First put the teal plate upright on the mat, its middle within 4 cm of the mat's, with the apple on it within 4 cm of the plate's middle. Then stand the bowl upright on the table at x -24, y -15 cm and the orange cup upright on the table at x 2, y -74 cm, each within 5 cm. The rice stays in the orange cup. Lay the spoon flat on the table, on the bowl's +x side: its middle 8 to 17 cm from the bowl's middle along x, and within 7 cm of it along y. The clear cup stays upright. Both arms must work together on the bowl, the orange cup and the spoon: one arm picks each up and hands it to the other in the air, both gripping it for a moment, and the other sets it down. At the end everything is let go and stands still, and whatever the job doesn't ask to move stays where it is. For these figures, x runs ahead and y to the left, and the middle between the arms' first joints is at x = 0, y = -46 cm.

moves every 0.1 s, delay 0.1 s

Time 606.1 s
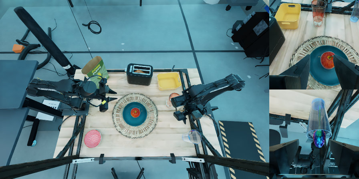C564 R582682279520576439595501531057 L470653313581558512515499401030

R501500493500494500500
R501499492500494500500
R502500492500494500500
R501500494500495500500
R501500495501496500500
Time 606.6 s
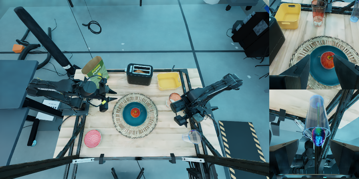C564 R583682275526577441591501541057 L470653313581558512515499401030

R501499495501496501500
R502499495500496500500
R501500495500496500500
R501500497
hold
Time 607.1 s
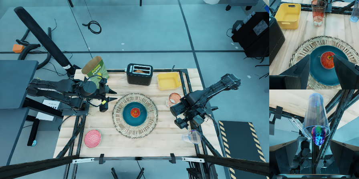C564 R584682273530577444588500547057 L470653313581558512515499401030

hold
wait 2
R502505495500501500500
R505512492499503500500
R506514490499503500500
R506514490
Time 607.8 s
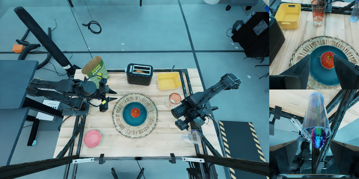C564 R585685271528577443589501546057 L470653313581558512515499401030

R506512490
R505511491
R503509493
R502507494
R501504497500501500460
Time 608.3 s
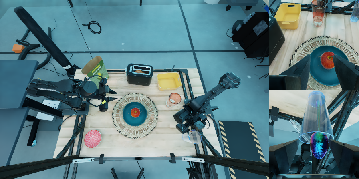C564 R587690267528577442589501545057 L470653313581558512515499401030

R500501499500501500460
R500500500500500500473
R500500500500500499483
R500500500500500500483
R500500500500500500483
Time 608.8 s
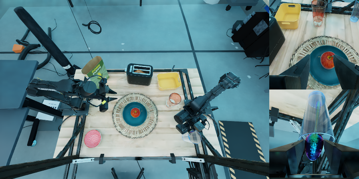C564 R588691266528577442590501544035 L470653313581558512515499401030

R501493500500502500490
R501486501500505500490
R503472502500511500490
R504461502500515499490
R505455502499517499490
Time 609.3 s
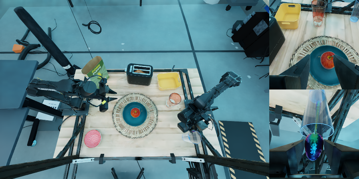C564 R588683267521577440594502535035 L470653313581558512515499401030

R505454503499517499490
R505454503499517500490
R505454502500517499490
R505455501500517499490
R504455502499518499490
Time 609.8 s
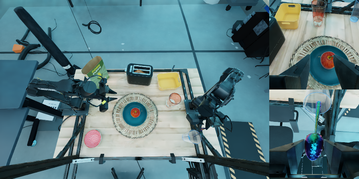C564 R590660267503577436600501506035 L470653313581558512515499401030

R503474501499511500490
R501492501500504500490
hold
hold
hold
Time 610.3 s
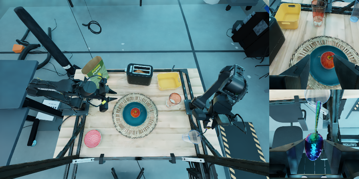C564 R591651268495576436600501493035 L470653313581558512515499401030

hold
R489501504499504501490 L502502499500499499500
R479503510498509502490 L504504499
R471504514497512502490 L505505498501499498500
R468504515497514502490 L505507498
R473503513497511502490 L505506499
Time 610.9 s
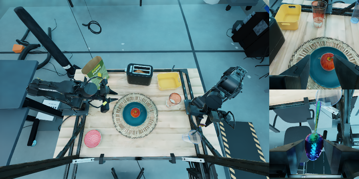C564 R582653272485575435598503480035 L471655313581557513516500401030

R473504513498511503490 L505506500500499498500
R470504514497513502490 L506507499
R473503513497512502490 L505506499
R473504514497512502490 L505505499500499499500
R470504515497513502490 L505507499501499498500
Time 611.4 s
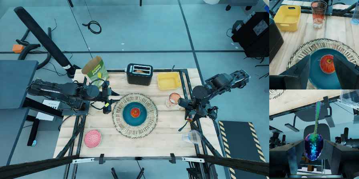C564 R568655279468570437591505460035 L473658312583555514517500401030

R473503513497512502490 L505507498
R473503513497512502490 L505507499500499499500
R469504515497513502490 L505506498500499498500
R472504514497512501490 L505506499
R473504513497512501490 L505506499501499498500
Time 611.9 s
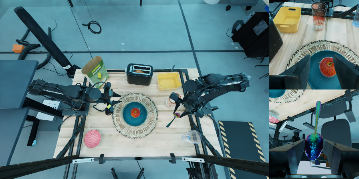C564 R553656286452566442580506440035 L476661312584552515518500402030

R470504515497513502490 L505506499
R473504514498512502490 L505506499500499499500
R473503514497512502490 L505505499500499498500
R469503515497513502490 L505507498
R472503514497512502490 L505507499500499499500
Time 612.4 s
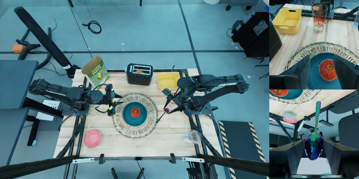C564 R539658293438561451565505424035 L478664311585549517519500402030

R473504513497512502490 L505506499500499499500
R470504515497513502490 L505507499500499498500
R473504514497512502490 L505506498
R472503514497512502490 L505506499501499498500
R469503515496513502490 L505506499
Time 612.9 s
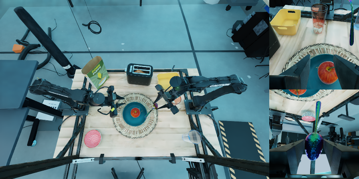C564 R525660300427557463547503412035 L481667310586547518520500402030

R473502514497512502490 L504506499501499499500
R473502515497513503490 L504506499500499499500
R472503514497512502490 L505506499500499498500
R474503513497511502490 L505506499
R485501508498507501490 L503503500
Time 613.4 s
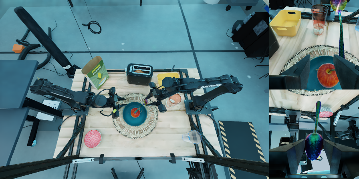C564 R511663307418553477527500404035 L483670310587545519522500402030

R488500506498505501490 L502503499500499499500
R487501506499505501490 L502504499
R487501507499506501490 L502503499
R490501505499505501490 L502502500
R492501504499504501490 L502502500501499499500
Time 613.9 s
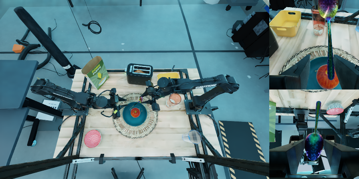C564 R504663311415551485517498401035 L484671309588544520522500403030

R493500503499503501490 L502503500
R494500503 L501502500
R495500502499502500490
R495501502 L501501500
R495500503500503500490
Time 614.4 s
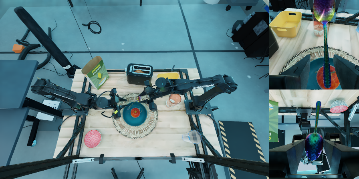C564 R501664312414550487513497401035 L484672309588543521523500403030

R496501502 L501501500
R498500501
hold
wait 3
L507504501498500500500
L512507502
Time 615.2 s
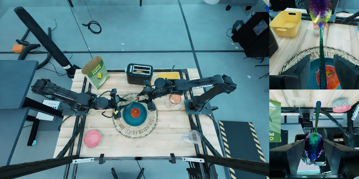C564 R500664313414550490510497401035 L485673309588543521523500403030

L513507502498499500500
L511504501498499500500
L509503501
L507502501498500500500
L505502500
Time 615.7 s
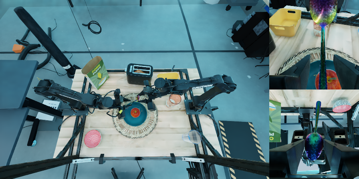C564 R500664313414550490510497401035 L490676310587544521525497403030

L505501500
L505502500
L505501501499500500500
L505501501
L503500500499500500470
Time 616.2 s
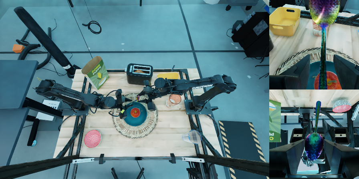C564 R500664313414550490510497401035 L492677311587545520525496403030

L501499500499500499470
L500500500500500499482
L500500500500499500493
L500499500500500500493
L500499500500500500493
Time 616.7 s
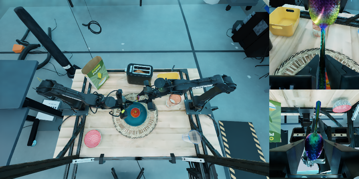C564 R500664313414550490510497401035 L493677310587544520525495403007

hold
hold
hold
hold
R500500500499500501514
R500500500499500500514
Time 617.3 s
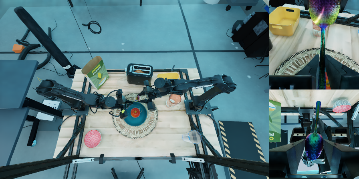C564 R500664313414550490510497401036 L493677310587544520525495403007

R500500500500500500511
hold
hold
hold
hold
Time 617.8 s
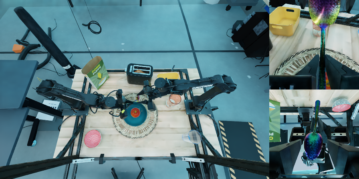C564 R500664313414550489510497401047 L493677310587544520525495403007

R513494502500500500509 L492505497500501503493
R526487504500500500509 L484511493499502507493
R521489503500500500506 L487508495499501506493
R519495502500500500508 L483511493499502507493
R522497503500500500507 L476516490499503510493
R525496503 L471519488499503512493
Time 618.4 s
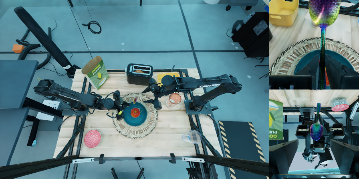C564 R509660314414550490510496401060 L486681308583554518523497403007

R524497504500500500506 L471520488499503512493
R523500503500500500505 L471519488499503511493
R522500503 L471519488499503512493
R519499503 L471518488499503512493
R516497503 L470518488498503512493
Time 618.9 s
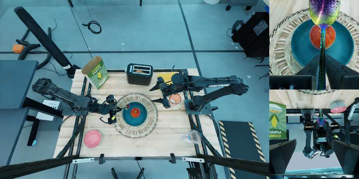C564 R521659316414549490509496401067 L471691302570570513519499402007

R514497502 L471518489498503511493
R512495501500500500507 L471519488499503512493
R511494501500500499507 L470519487499504512493
R509492502501500500505 L470519488499504512493
R507490501 L471519488499503512493
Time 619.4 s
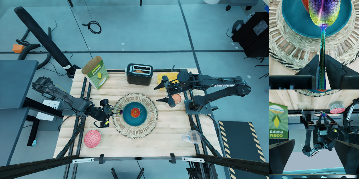C564 R527657317414550490509496401073 L456700296555583508513500401007

R505490501 L470519488499503512493
R505490501 L470518488498503512493
R504490501 L470518488498503512493
R504490500 L470519488499503512493
R503490500 L470519489499503512493
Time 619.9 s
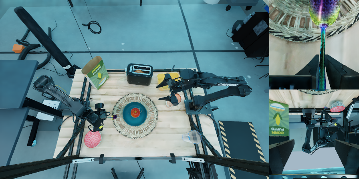C564 R530652318414550490509497400074 L441708290537593503508500400007

R503491500500499500506 L471520489499503512493
R503492501500500500506 L472521489499503512493
R503492500 L475520490499503512493
R501496500 L485512495499502507493
L494512497
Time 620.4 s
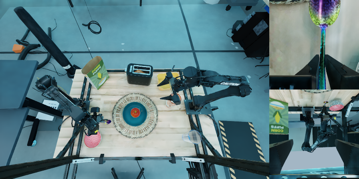C564 R531648318414550490510497401079 L428718285518598500503500400007

L497516498
L497517498
L497514499500500501493
L498511499
L498509499
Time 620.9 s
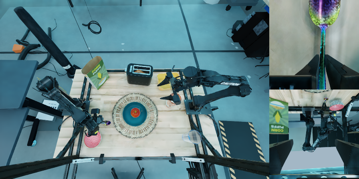C564 R531648318414550490510497401079 L426724284517599500502499400007

L499507500
L499506500
L499505500
L499505499
L499505499
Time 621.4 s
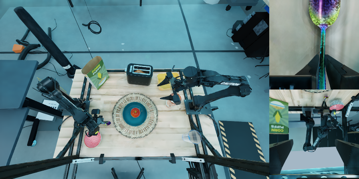C564 R531648318414550490510497401079 L426727284517599500502499400007

L500505500
L500503500500500500514
L500501500500500500514
L499501500501500501511
hold
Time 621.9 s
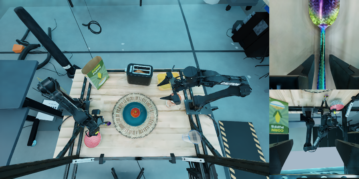C564 R531648318414550490510497401079 L426729284517599500502499400019

hold
hold
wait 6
L499489500499500500510
L499478500500500499510
L497466501500500500523
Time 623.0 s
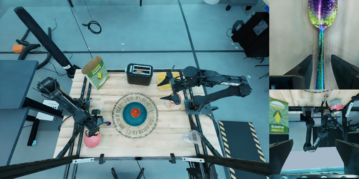C564 R531648318414550490510497401079 L426726284517599500502499400026

L496459501500500500518
L497456501500500500527
L498456501500500500518
L500455500500500500527
L499456500500500500518
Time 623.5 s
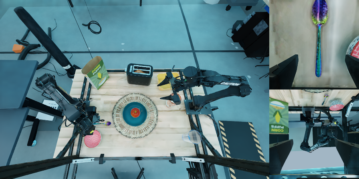C564 R531648318414550490510497401079 L425706284517599500503500400065

L499474500500500500510
L500491501
L500500500
hold
hold
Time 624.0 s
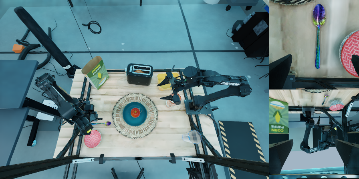C564 R531648318414550490510497401079 L425697284517599500503500400078

hold
hold
hold
hold
hold
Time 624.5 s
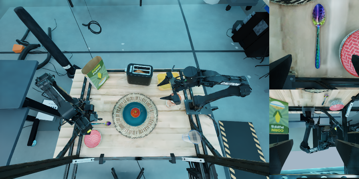C564 R531648318414550490510497401079 L425697284517599500503500400078

hold
hold
hold
hold
hold
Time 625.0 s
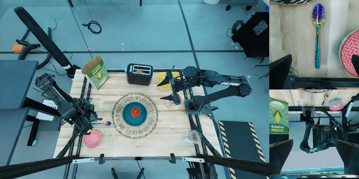C564 R531648318414550490510497401079 L425697284517599500503500400078

hold
hold
hold
hold
hold
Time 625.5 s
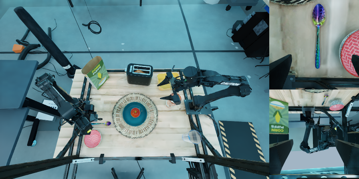C564 R531648318414550490510497401079 L425697284517599500503500400078

done
